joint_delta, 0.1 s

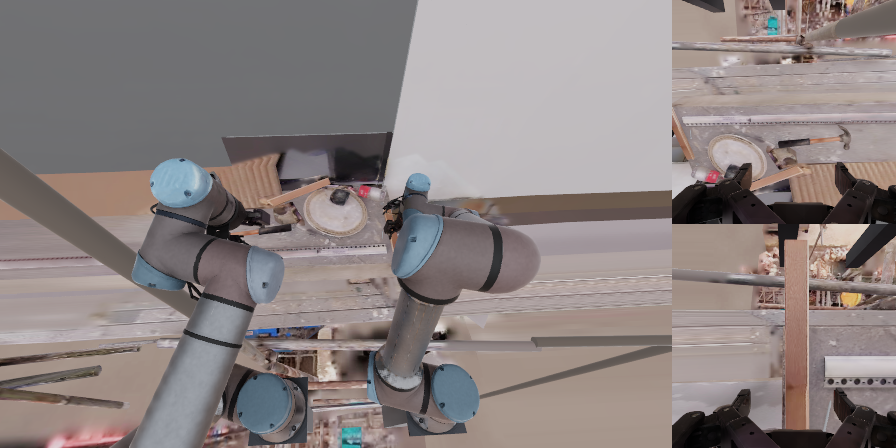R joints 75 -70 109 -129 -89 -15, 566 -235 67, 2 1 -100, -1 100 1, 87. L joints 72 -126 112 -101 -82 -15, 372 279 421, 45 -1 -89, 2 100 0, 88. Camera -76 61 967, 63 -3 -78, -5 -100 0

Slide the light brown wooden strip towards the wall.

R512521498488492512500
